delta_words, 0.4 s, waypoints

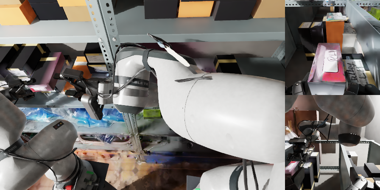R -315 452 384, -99 0 17, 0 -100 0, 89. L -624 697 592, 89 -1 46, 1 100 0, 65. Camera 796, -4 81 59, 100 5 0

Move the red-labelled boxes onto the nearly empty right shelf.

R right 0 close 1 L right 1 tipaway 0 close 46
